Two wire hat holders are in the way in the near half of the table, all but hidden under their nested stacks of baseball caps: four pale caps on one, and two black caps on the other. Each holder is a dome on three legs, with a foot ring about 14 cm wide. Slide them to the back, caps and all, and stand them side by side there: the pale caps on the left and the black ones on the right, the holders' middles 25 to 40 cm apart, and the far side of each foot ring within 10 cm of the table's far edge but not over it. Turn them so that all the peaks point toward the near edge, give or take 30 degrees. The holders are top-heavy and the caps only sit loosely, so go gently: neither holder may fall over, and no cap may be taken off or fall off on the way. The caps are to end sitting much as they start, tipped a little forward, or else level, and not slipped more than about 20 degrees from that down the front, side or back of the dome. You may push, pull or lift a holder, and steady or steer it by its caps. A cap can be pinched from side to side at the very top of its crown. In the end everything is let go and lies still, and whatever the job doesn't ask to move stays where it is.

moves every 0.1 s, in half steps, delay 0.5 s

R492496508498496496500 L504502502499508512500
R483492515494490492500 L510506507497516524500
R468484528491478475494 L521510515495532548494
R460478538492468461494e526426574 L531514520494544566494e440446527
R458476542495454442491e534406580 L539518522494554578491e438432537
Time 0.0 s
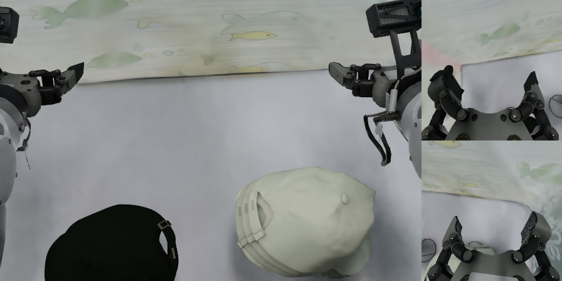C569 R556677350481558579598502522121e590689245 L434669345505556583600501494121e417685235

R470480542500446424494 L543520522491562584494
R472486536503440416491 L547518521489562580492
R472490530503438414494e503408556 L547514519490558576494
R475494521501440418491e503410546 L545512513490554568491
R487496517499442418494 L544512506489552561494e491432546
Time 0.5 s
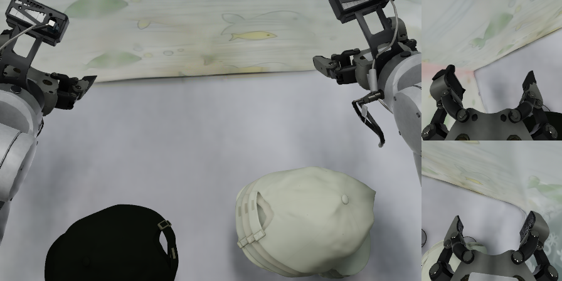C569 R549675355479567571590484541115e591680256 L440672348504561579587537467115e410679239

R491498510496446426491 L538512498487546555492e490428541
R486502501496450436494 L526508493485542551494
R488504493493456446492e501438518 L525506485483538545491
R491506487491462451494e515402517 L523504479482534539494
R505498484490470459491 L518500469480530533492e480370531
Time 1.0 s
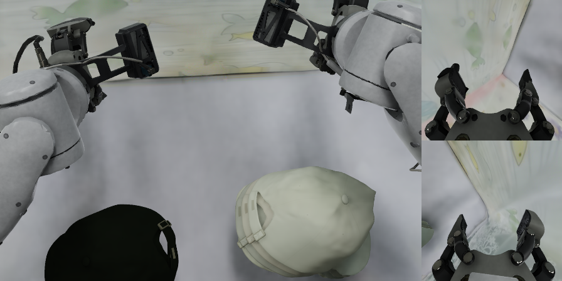C569 R542674363499577564515437576101e593657270 L454679351500571570512569429101e406663250

R515496483490474463494 L498494468480524533495
R517494475490478471492 L490490461480520529492
R520492469489482475494 L491490455478518527494
R518490463487486481491 L485486449477514523491e526344495
R518492457483486483494e482382473 L483484445475512521494e543340486
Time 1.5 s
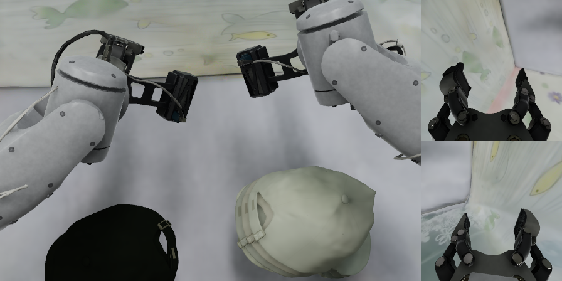C569 R538676360511580559457450575089e592639275 L462683344495582557462551423089e405643258

R519490451481488487492e474378464 L473480442475508519492
R525486447483492487494 L469482440475506517494
R527486441481492489495 L468484434475502513495
R526492435476492491500e445392445 L464484432475498511500e579388452
R534488434476496493500e437400440 L464486428478492505500e561414451
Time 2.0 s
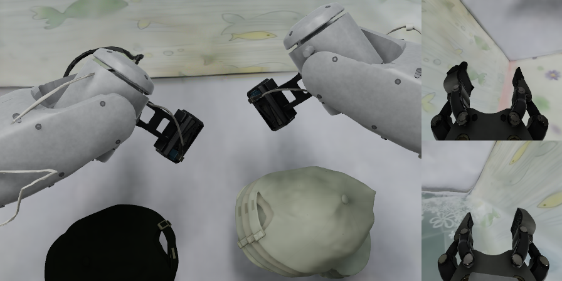C569 R540677350515586549437470572077e592611271 L461684330486592538443524421077e409609260

R536488432476498493500 L460486430482488503500
R536492428476504497500 L466494424484482497500
R532498422476510503500e463450452 L470498422488476493500e509458452
R530502422479522509500 L470504422497464488500e507454442
R528506423481534513500 L468506422503456486500
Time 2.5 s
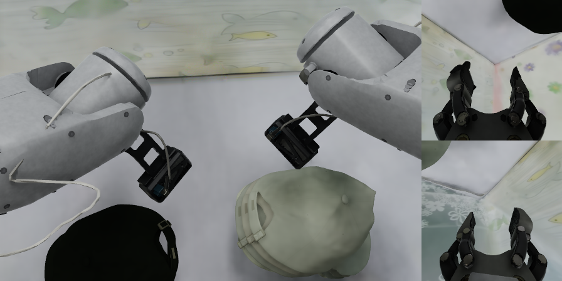C569 R545677335516593532431487572070e584588262 L456682313481597516441502419070e422582252

R522510431485548519500 L470512426507446482500
R518512437489560523500e474470460 L476516431511440479500
R517512449491564522500e468474466 L479518439513440477500
R514512459491564520500 L485518445511444477500
R512510473493548514500 L490512461509458482500
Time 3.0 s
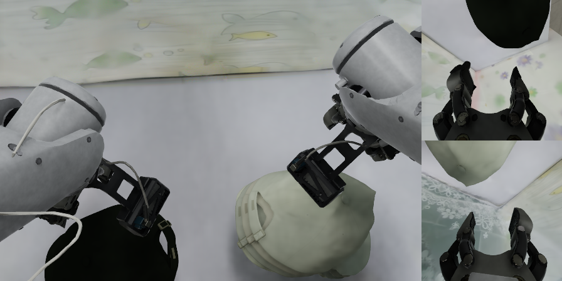C569 R551677315514599509440501580070e576575251 L449683294487599503461497408070e424571240

R509508482493532510500 L493508476505472488500e464506470
R504504492498516504500 L497504490502488494500e475506485
R504502498 L498500496
hold
hold
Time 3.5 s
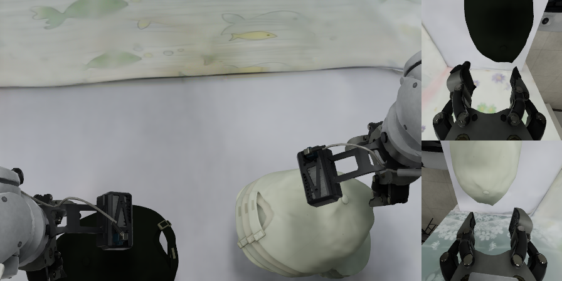C569 R553681302493600497488502599070e572569243 L445687280504599510511510401070e417566226

hold
hold
R500510496496502508500 L498512492502500494500
R500522494491502514500 L497524484503498490500
R498532492487504517492 L499534480501498486492
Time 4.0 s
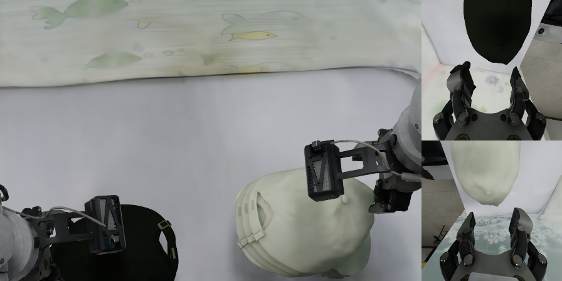C569 R554682300490599496498504600070e571569243 L444688277507599512520511403070e412567223

R494536492487506519492 L503540484501500484492
R494534494489504515484e548530531 L503540488501498488484
R494530496491502514488e543528526 L504534492499498490488
R490520497495502510477 L504524494498500494477
R494514498498502504483 L500518498498498498483
R496508498500500502460 L500512500498500500460
R496504498500500502462 L500508500500500500462
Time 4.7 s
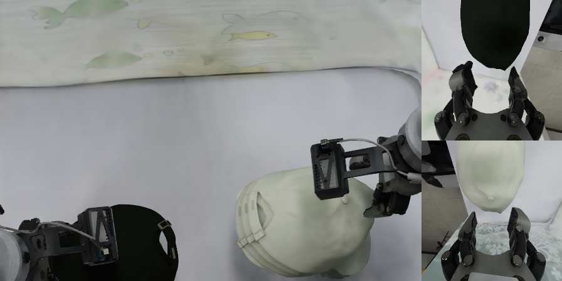C569 R553688298479597489500512599061e577573248 L444694276516597516521513403061e406571223

R498502498500500502474 L500504500500500500475
R498502500500500500485 L500504498498500500485
R498500500500500500485 L500504498498500500485
R498500500500500500485e508504502 L500504498498500500485
Re508504502
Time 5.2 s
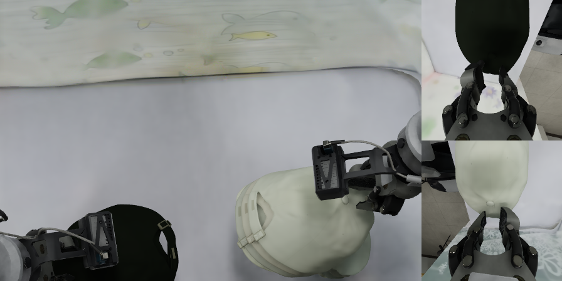C569 R552692298474596486501514599021e582576251 L445698275520597516522512403020e403574226

hold
hold
hold
hold
R496500504500502500490 L500500498
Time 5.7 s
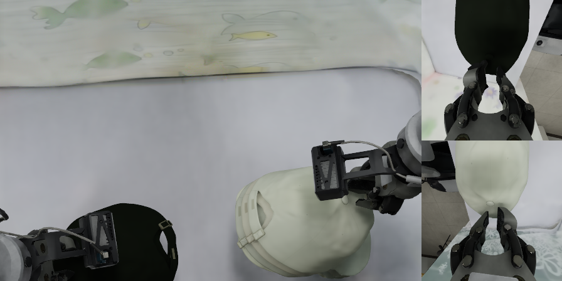C569 R552692298474596487501514599016e582576251 L445698275520597516521512403015e403574226

R492498508500506500490 L500498498
R483496519500512500490 L500496498
R478496529500518500490 L498494498
R470496538500524498490 L498494498
R465498544502528498490e465504514
R459498548502530498490e469506514
R451498545502532498490
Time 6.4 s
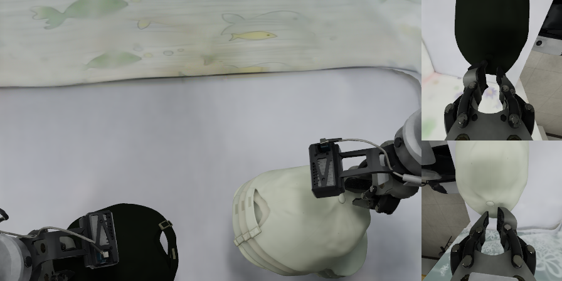C569 R551692298473595487504515599016e581577252 L445698275520597516522511403015e403574226

R445498545502532498490
R443498543502532498490e469510514 L500498502
R439498543500532498490e479514515 L508500502
R434496540500532502490 L514500505
R430498538502532500490 L528502504500494500490
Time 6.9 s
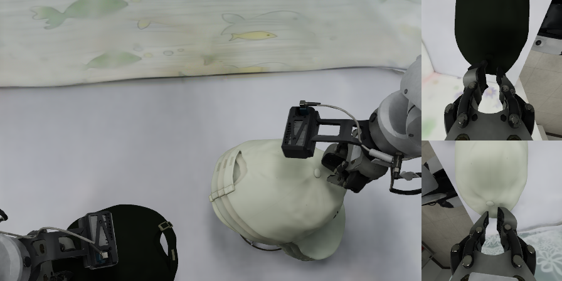C569 R541691307470595494528515595016e572578255 L445698275520597515522511403015e404574226

R430498538502532500490 L536502504500488500490
R424498536500530500490 L546502499500480500490
R422498534500532500490 L550504497500472500490
R416498531502532500490e475524519 L554504495498466498490
R414498529502530500490e479528521 L556504495498464498490e514512537
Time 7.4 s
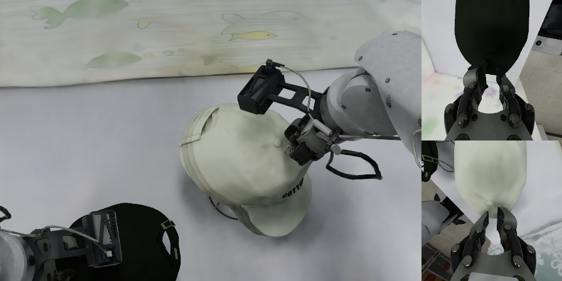C569 R527691318470595503557515581016e563580258 L447697275519597516523511403015e405573226

R408498525500530502490 L558504497498464500490e516516543
R406498525500532502490 L560504497498464500490
R404500525500530502490e463544522 L560504501500464498490
R405500523500530500490e466552526 L560504507500464498490
R407500519500528502490 L561502511500464498490
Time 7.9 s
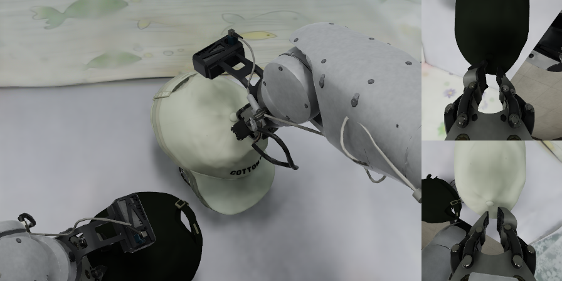C569 R508691326474596513579514560016e554585262 L458697277515597521547512412015e410573233

R407500515500526504490 L561502513500464498490
R419500511500522502490 L561502515500464498490e531534554
R429500510500518502490e467556514 L559504517500464498490e537534550
R448500507500514502490e483548515 L555504517498466498490
R458500504500510504490 L547502517500470498490
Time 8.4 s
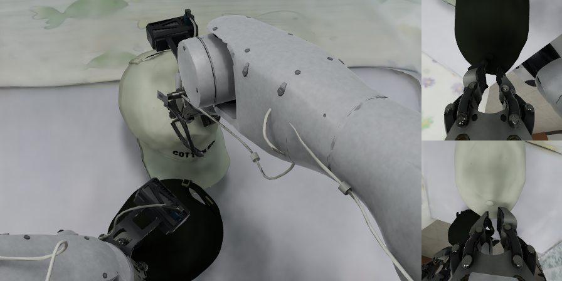C569 R487691333479596521593513533016e545595267 L471697277506597524575512435015e417577244

R476500501 L535502514500480498490
R486500497 L526502509500488498490e542488502
R496498498e510508509 L512502505500494498490e534480494
R496498498e510508509 L502498508
L500498506
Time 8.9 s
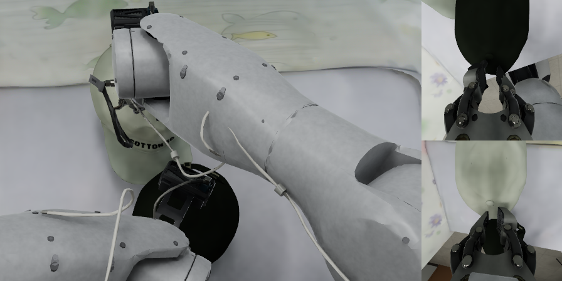C569 R472691336483595524598514515016e536606269 L483697281497597525592512463015e426582254

L500498506
L500498506
L500498506
L502498504
L502498504
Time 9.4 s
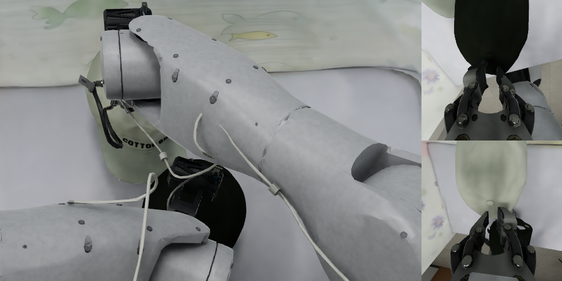C569 R470691336483595525598514514016e536609270 L487698282497597524595511470015e432582256

hold
hold
hold
hold
R502500502500500500525 L500500500500500500525
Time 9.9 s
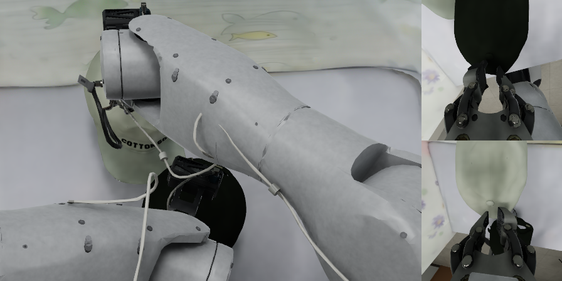C569 R469691336483595525598514515016e536609270 L487698282497597525595511470015e432582256

R502498502500500500525 L500500500500500500525
R502494500500500500540 L500496498500500500540e527474482
R502490500500500500529 L500492496500500502529e534464474
R502494498500500500524e514502507 L492480496500500504524
R502498500500500500512e514506509 L493474488498500500511
R502492494498500502505 L475458483500498498505
